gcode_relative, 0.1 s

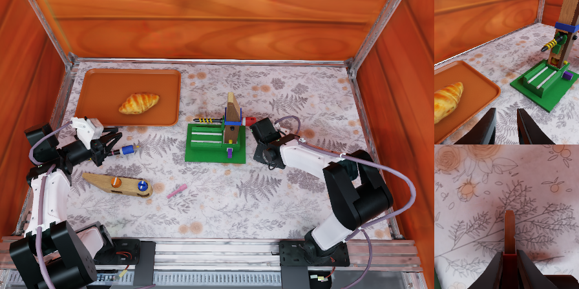R 314 -198 35, 41 -13 -90, -33 -94 -2, 13. L 288 269 211, 65 -72 -25, -74 -67 0, 16. Camera -146 5 957, 48 -2 -88, 0 -100 3

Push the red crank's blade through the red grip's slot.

T1 G91 G1 X0.1 Y-0.1 Z-0.5 A-0.3 B0.0 C0.0 S0.0
T2 G91 G1 X0.0 Y0.0 Z0.0 A0.0 B0.0 C0.0 S16.1
